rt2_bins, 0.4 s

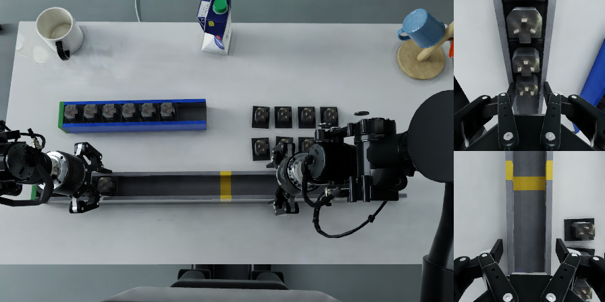R 272 -109 57, 0 26 -97, 100 -1 -1, 78. L 277 249 75, 0 -31 -95, 100 -1 1, 47. Camera 149 -1 904, 23 -1 -97, -1 -100 1

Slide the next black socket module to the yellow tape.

0 128 128 128 128 128 128 48 128 128 128 128 128 128 139
